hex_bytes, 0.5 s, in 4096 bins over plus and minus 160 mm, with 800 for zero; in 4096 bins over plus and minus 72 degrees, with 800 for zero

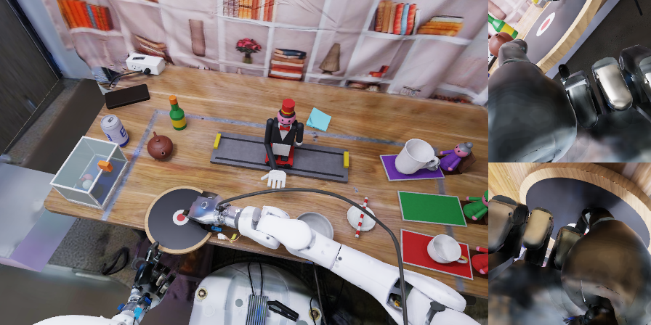R -141 868 349, -40 91 -9, 72 26 -64, 0, tips 48 -165 228, 47 -170 230, 36 -145 142, 59 -145 137, 72 -151 118. L -240 875 278, 41 -25 87, 15 97 21, 54, tips -48 143 226, -48 209 224, -21 160 127, 2 159 126, 18 171 111. Camera 884, 0 84 55, 100 0 0

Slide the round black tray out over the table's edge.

9505986868038057FCFFF8037F47F78008008008008008008008008008008008007E28257F47FE7FC7FD68B800800800800800800800800800800800800800800800
